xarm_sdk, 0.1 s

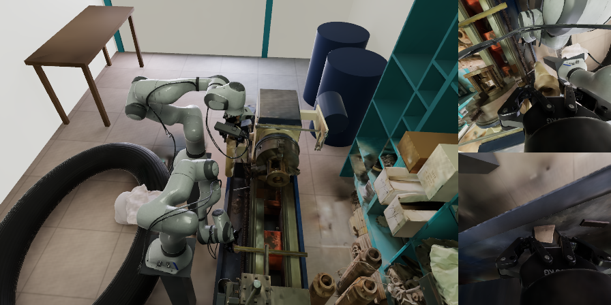R 266 -81 13, 29 -12 -95, 40 92 1, 50. L 224 150 692, -7 2 -100, -94 33 7, 61. Camera 303 -902 1706, -6 69 -72, 100 9 0
right.set_servo_cartesian([266.0, -81.3, 13.1, 179.4, 18.1, 156.1])
right.set_gripper_position(485)
left.set_servo_cartesian([224.4, 149.5, 692.1, 175.9, -0.1, -109.1])
left.set_gripper_position(596)

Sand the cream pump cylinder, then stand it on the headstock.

right.set_servo_cartesian([257.5, -79.4, 13.3, 179.9, 16.2, 155.3])
right.set_gripper_position(99)
left.set_servo_cartesian([224.2, 149.3, 692.3, 175.9, -0.1, -109.1])
left.set_gripper_position(211)
